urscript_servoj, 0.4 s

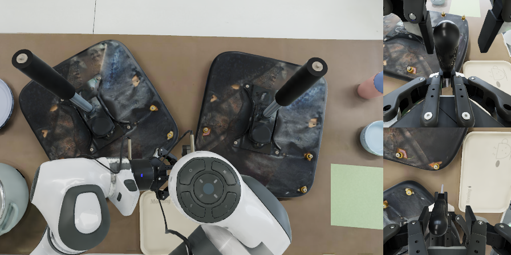R joints 11 5 32 -98 0 105 130, 423 14 265, -1 6 -100, -100 -8 0, 56. L joints -46 -10 11 -136 -71 137 107, 434 23 201, 6 -80 -59, -100 -7 -1, 15. Camera 450 15 874, 15 -1 -99, 1 -100 1
servoj([0.2002, 0.0865, 0.5631, -1.7158, 0.0059, 1.8266, 2.2717]) # right
rq_move(92) # right
servoj([-0.7972, -0.1719, 0.1961, -2.3783, -1.2467, 2.3952, 1.8710]) # left
rq_move(213) # left

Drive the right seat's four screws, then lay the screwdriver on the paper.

servoj([0.2229, 0.1469, 0.5651, -1.6549, -0.0546, 1.8010, 2.3185]) # right
rq_move(255) # left
